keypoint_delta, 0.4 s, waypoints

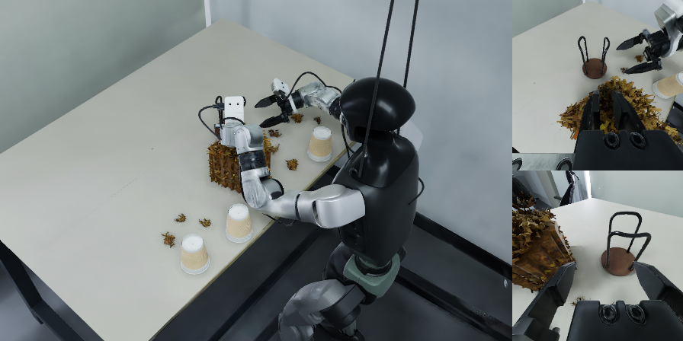R 17 1046 1190, -92 37 -13, -13 3 99, 82. L -48 978 1064, 1 61 79, 100 -2 1, 16. Camera 1145, 0 73 68, 100 0 0

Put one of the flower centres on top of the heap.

R500500500 L502508502511500501489499501
